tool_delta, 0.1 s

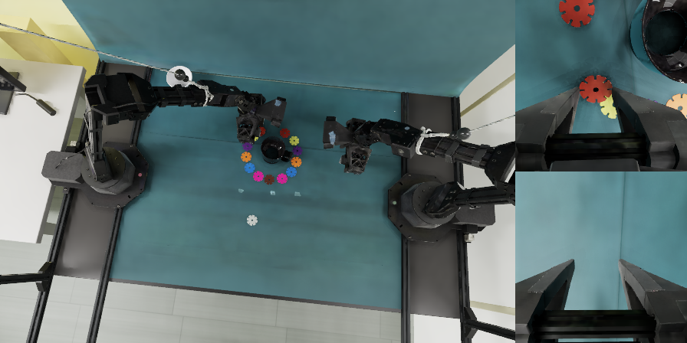R 266 977 315, -21 98 2, 11 0 99, 42. L 20 1029 412, 34 94 -10, -24 -2 -97, 32. Camera 1048, 1 97 26, 100 -1 0

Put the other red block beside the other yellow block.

R500500500500500500499 L508496495501503501495
